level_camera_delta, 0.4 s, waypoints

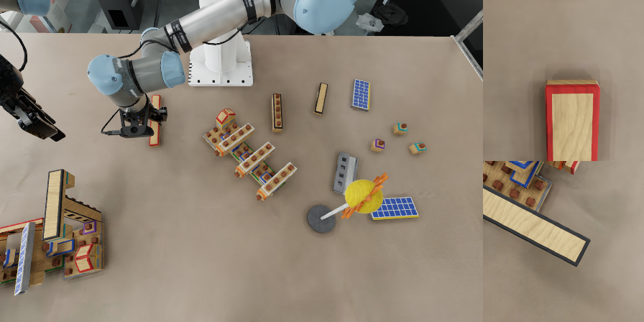R -363 396 254, 1 100 1, -68 0 73, 43. L -276 656 455, -4 97 26, -99 0 -13, 50. Camera 697, 5 90 43, 100 -5 0

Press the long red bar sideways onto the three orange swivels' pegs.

R500500500500500500499 L500523506500500500499
